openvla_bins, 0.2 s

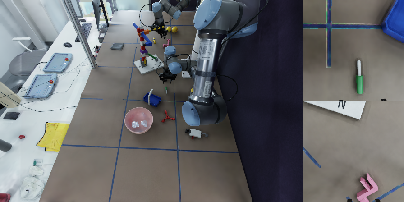R 120 -653 1534, 26 52 82, -71 -47 52, 37. L 130 -157 1250, 2 58 81, -100 2 1, 57. Camera 1016, -2 -58 -82

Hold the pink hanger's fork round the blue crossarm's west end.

128 128 134 134 144 135 109 128 128 128 128 128 128 166
